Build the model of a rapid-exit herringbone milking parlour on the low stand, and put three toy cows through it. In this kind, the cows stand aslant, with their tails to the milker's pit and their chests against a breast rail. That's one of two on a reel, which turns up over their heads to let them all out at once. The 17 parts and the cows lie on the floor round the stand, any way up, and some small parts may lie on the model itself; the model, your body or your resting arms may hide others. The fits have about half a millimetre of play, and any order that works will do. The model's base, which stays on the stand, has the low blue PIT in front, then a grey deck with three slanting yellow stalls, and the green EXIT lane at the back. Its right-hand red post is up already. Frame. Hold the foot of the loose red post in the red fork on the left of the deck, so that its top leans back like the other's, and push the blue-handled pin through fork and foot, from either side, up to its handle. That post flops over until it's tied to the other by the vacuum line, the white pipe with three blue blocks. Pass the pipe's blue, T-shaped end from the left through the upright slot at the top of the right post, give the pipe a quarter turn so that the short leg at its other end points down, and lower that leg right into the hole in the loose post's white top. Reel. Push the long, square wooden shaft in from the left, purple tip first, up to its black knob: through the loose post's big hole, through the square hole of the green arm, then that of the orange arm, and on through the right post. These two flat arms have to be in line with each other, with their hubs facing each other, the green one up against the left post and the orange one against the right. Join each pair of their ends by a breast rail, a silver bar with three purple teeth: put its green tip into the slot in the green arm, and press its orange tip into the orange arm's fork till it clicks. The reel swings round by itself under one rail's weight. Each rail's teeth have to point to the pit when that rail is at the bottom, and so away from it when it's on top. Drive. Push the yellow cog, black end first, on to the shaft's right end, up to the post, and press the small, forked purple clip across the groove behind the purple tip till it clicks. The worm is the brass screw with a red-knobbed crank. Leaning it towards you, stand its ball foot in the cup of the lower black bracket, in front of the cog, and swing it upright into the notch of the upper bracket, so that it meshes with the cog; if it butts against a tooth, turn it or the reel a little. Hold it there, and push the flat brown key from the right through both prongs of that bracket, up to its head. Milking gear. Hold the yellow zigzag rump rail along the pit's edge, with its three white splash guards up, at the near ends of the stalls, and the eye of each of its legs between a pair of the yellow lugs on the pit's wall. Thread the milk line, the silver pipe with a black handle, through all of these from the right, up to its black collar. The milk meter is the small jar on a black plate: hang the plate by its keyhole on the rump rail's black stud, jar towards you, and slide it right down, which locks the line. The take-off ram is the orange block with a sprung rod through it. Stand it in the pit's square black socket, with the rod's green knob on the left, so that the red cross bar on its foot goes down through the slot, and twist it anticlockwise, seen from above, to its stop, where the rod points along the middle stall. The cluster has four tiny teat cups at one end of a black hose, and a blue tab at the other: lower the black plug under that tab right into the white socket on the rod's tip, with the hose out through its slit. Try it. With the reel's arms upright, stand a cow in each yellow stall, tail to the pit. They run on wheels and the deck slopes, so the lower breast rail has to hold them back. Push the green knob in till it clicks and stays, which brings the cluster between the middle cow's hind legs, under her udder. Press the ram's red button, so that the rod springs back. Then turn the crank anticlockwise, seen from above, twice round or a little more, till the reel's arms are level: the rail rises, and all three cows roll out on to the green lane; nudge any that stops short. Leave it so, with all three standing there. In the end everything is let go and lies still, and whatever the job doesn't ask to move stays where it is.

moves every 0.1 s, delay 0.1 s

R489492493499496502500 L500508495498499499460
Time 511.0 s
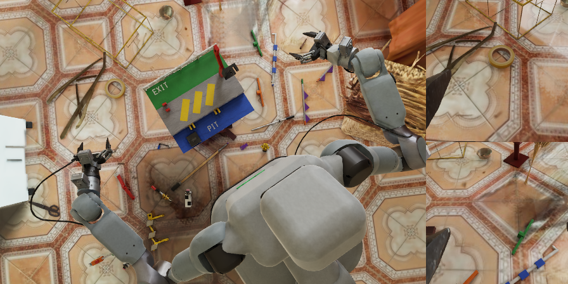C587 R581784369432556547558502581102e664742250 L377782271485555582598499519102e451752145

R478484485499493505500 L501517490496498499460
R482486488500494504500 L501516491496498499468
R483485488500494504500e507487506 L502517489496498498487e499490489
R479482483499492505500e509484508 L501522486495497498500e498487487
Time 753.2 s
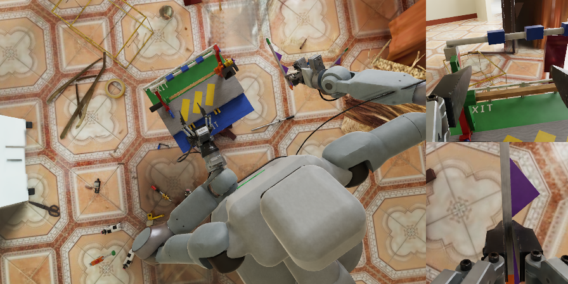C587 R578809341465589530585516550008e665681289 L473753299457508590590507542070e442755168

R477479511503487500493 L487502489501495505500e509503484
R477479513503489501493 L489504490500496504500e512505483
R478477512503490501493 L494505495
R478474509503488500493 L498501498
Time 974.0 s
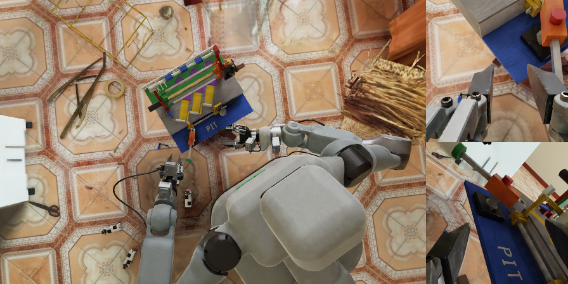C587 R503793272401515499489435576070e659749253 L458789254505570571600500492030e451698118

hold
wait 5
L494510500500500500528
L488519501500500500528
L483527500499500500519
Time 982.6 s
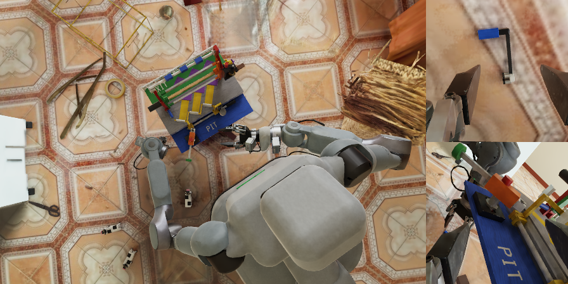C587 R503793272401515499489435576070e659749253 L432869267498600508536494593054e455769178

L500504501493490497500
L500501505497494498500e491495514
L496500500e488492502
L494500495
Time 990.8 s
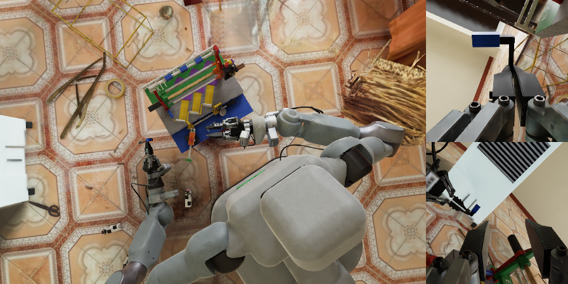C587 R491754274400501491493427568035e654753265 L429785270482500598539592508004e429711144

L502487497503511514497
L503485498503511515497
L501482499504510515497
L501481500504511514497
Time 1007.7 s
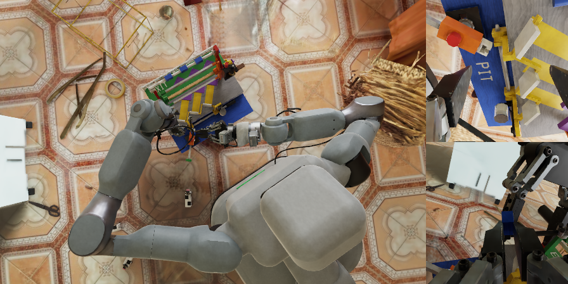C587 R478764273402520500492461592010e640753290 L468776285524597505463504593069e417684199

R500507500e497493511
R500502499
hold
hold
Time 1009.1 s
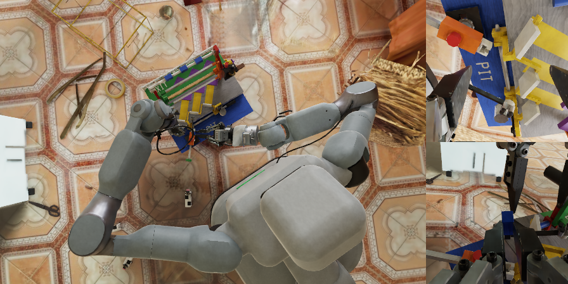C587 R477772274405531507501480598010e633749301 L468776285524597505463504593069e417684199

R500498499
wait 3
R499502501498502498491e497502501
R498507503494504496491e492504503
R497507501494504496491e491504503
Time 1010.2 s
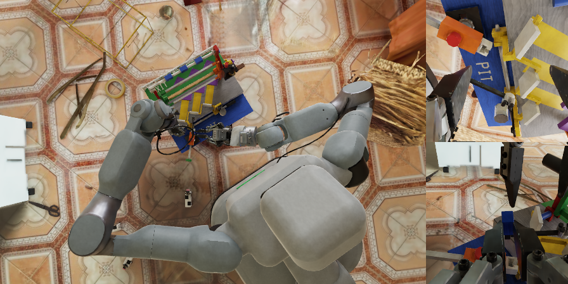C587 R477774275407535509505486599010e630750302 L468776285524597505463504593069e417684199

hold
R499503501497501498491e495501502
R497510503493504494491e488504505
R496510503493505494491e485505505
R497504501497502498491e492503503
R499502500
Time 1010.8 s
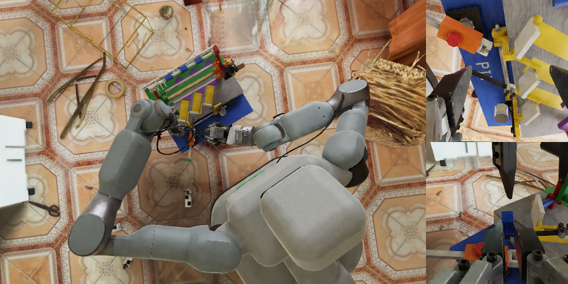C587 R476777275410542511509494599010e627751304 L468776285524597505463504593069e417684199

hold
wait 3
R498504502498502498491e493502502
R496512503493505493491e483504507
R495513503492505493491e480503508
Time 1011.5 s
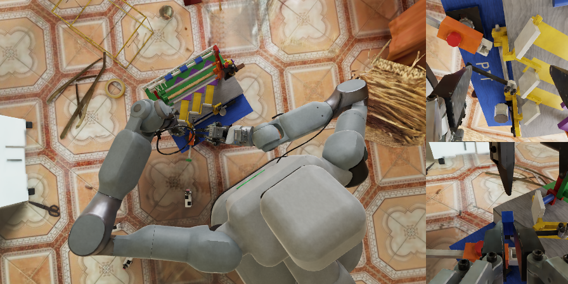C587 R476779276412545511511497599010e625752304 L468776285524597505463504593069e417684199

R496505502497502497491e490501505
R499502502
hold
hold
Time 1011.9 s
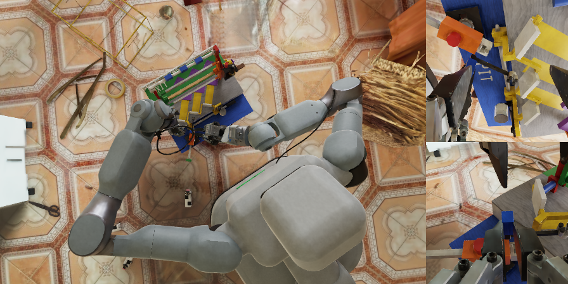C587 R475781276414550512514501599010e621752306 L468776285524597505463504593069e417684199

hold
R500504502
R500507503
R501508504
R501508503e499490510
R501509503e498489511
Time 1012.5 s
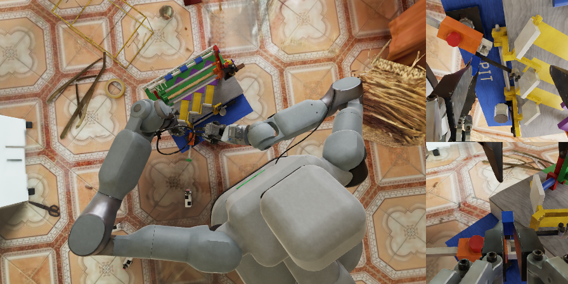C587 R474784277414550511514502599010e622752306 L468776285524597505463504593069e417684199

R501508504
R501507503
R500504502
hold
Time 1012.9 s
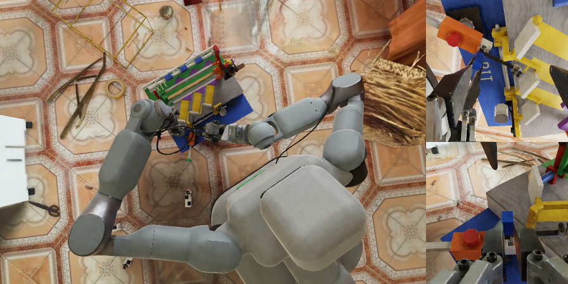C587 R475787278414550511514501599010e621749309 L468776285524597505463504593069e417684199

hold
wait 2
R501501501
R502503502500501499491
R501503502
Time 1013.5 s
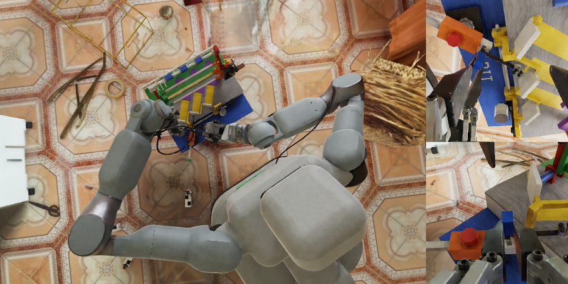C587 R475787279414550512514501599010e621749309 L468776285524597505463504593069e417684199

hold
hold
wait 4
Re499497503
Re499497503
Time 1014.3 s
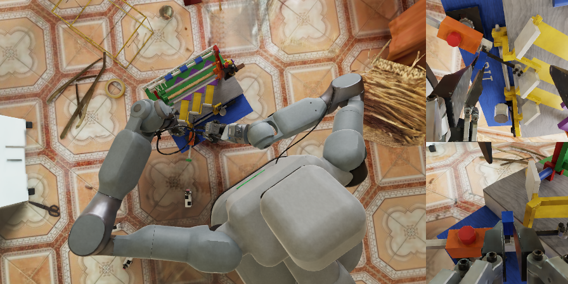C587 R475788279415551512515501599010e621749309 L468776285524597505463504593069e417684199

hold
hold
hold
R501501500
R501502500
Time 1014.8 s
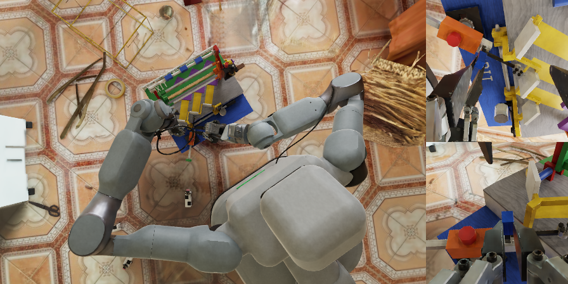C587 R475788279415551512515501599010e621749309 L468776285524597505463504593069e417684199

R500504500
R500505500
R500505499e497495506
R500506498e497494506
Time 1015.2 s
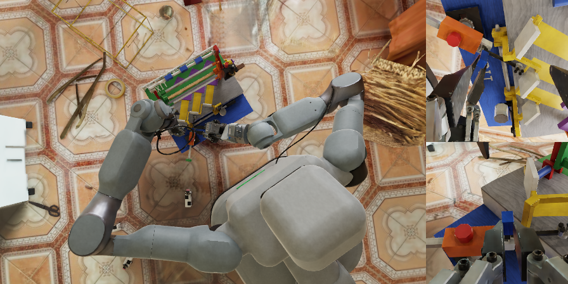C587 R475789280415550513515501599010e621749309 L468776285524597505463504593069e417684199

R500503501
R501502500
hold
hold
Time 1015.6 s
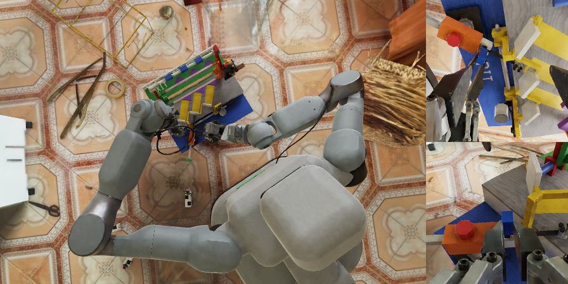C587 R475790279415551512515501599010e620747311 L468776285524597505463504593069e417684199

R500502500
R500503500
R500505500
R500505500
R501504499
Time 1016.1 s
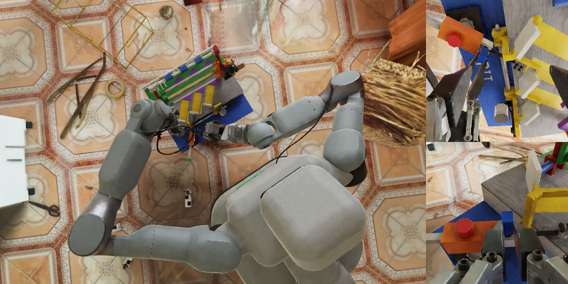C587 R475791279415550512515501599010e620747311 L468776285524597505463504593069e417684199

R500502499
hold
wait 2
R500501500500500500514
R500501500500500500509
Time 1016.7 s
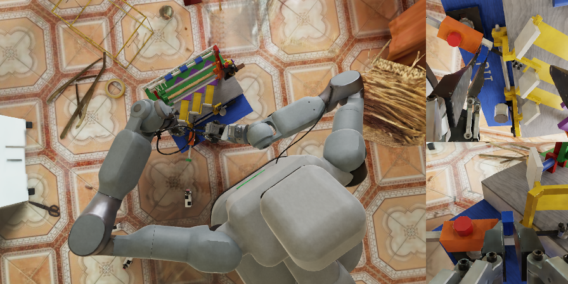C587 R475792279415551512515501599010e620748311 L468776285524597505463504593069e417684199

R500501500500500500507
R500500499
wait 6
R513492499 L496502492501498499509
R526484499500499500500 L491504484502495499509
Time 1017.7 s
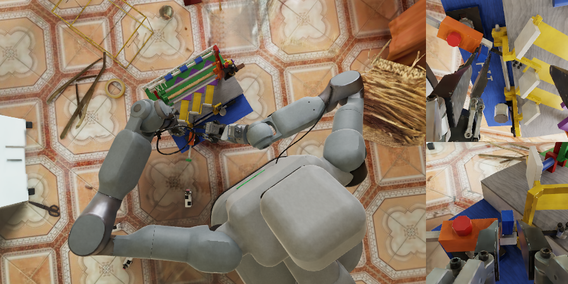C587 R476791279415551512515501599018e621747311 L468777285524597505463504593071e417684198

R522485499 L491504485502495499507
R519483504500497501500 L493505485502495499500e500496476
R523480512501494502500 L491506482502494498500e501495472
R525477520502494502500 L488507479502494498500
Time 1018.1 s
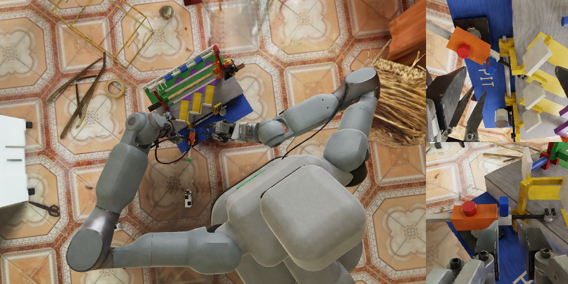C587 R486786279414550509511501599018e631738311 L464778279525596510456502590078e416685188

R514484513502497502500 L493504487501496499500
R514484513502497502500 L494505488501496499500
R521481514501495502500 L491506485502494499500
R525478522502496502500 L490509480502493499500
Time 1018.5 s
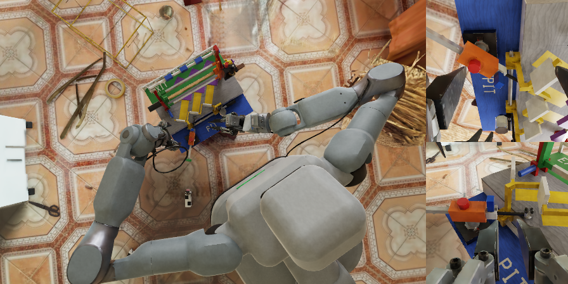C587 R494779285412548503504500600018e643725310 L461780273526596515450500587078e417686178

R514485513502498501500 L495506487501496499500e503498481
R514485514502498502500 L496507486501496499500e504498482
R520480515502496503500 L491507484502495499500
R524479523503497502500 L492510480502494498500
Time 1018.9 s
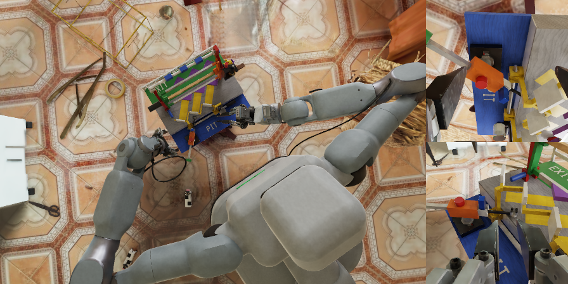C587 R500774289411546499499500600018e652713306 L458783269526595518445499583078e418687170

R514486514502498501500 L495506489501496499500
R514486516502499502500 L497508488501497499500
R519480518503498503500 L494510485502495499500
R523479526504499503500 L493513480501493499500
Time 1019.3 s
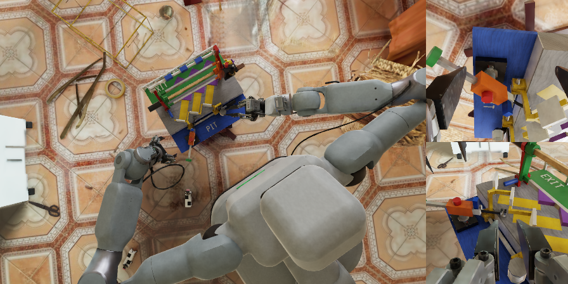C587 R509766295410543496494497600018e660700299 L455786262526594523439498579078e421690159

R513486516 L497508488500496499500
R513488519503501501500 L497511486501496499500
R517482521503500503500 L494517481502494499500
R515486522503501503500 L496516481500495498500
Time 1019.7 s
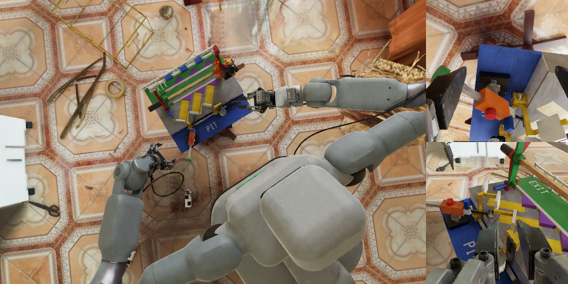C587 R516760302408540496493493600018e665691292 L452791256525593526433497574078e424694150

R515492523503501502500 L497517482500495499500
R518492525503500502500 L495522479502493499500
R520497532503500502500 L498528474501492498500
R519501533502499502500 L499529475500493499500
